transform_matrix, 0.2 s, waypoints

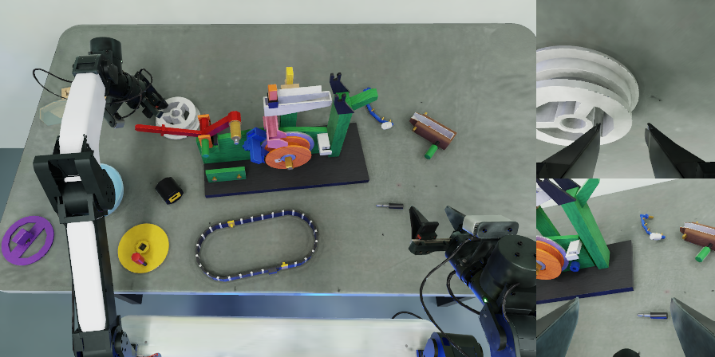R 241 -267 202, 86 24 -45, 12 -95 -28, 69. L 587 294 50, 35 -38 -86, 75 66 2, 35. Camera -2 7 851, 43 2 -90, 2 -100 -1
right matrix: 0.492 0.121 0.862 0.241 -0.188 -0.952 0.240 -0.267 0.850 -0.280 -0.446 0.202; gripper: 0.069
left matrix: -0.562 0.748 0.353 0.587 0.648 0.663 -0.375 0.294 -0.515 0.018 -0.857 0.050; gripper: 0.035

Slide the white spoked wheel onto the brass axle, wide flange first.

right matrix: 0.492 0.119 0.862 0.241 -0.189 -0.952 0.240 -0.267 0.850 -0.281 -0.446 0.202; gripper: 0.070
left matrix: -0.563 0.750 0.346 0.590 0.649 0.661 -0.377 0.290 -0.511 0.012 -0.859 0.038; gripper: 0.036
